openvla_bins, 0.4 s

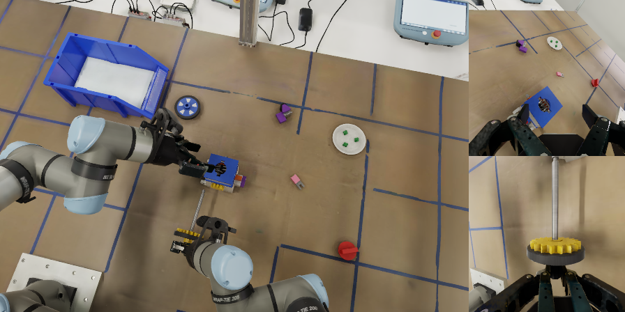R -135 260 856, -44 14 89, 85 37 37, 19. L -73 6 795, 73 16 67, 48 58 -66, 88. Camera 972, 0 -31 -95

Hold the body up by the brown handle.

128 128 128 128 128 128 1 106 125 157 161 113 188 255
